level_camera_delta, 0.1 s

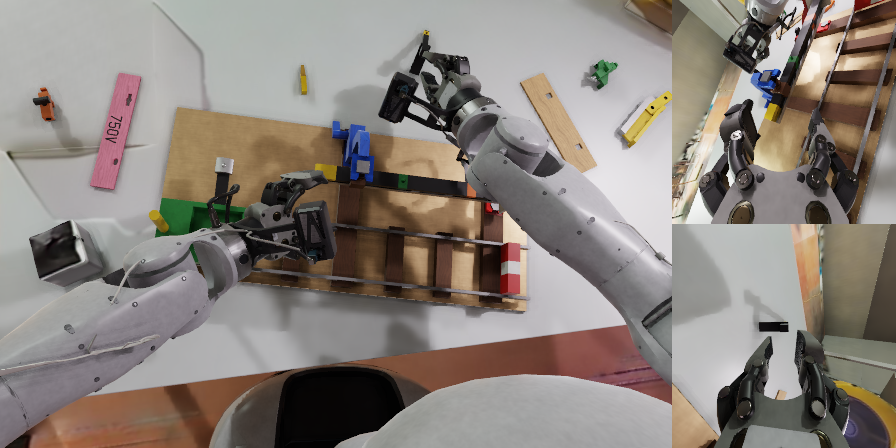R 264 786 465, -26 49 83, 18 -82 54, 31. L 81 742 212, 77 35 54, 31 54 -78, 71. Camera 868, 13 96 24, 99 -14 0

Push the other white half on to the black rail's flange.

R502509515500500500499 L500500500500500500499
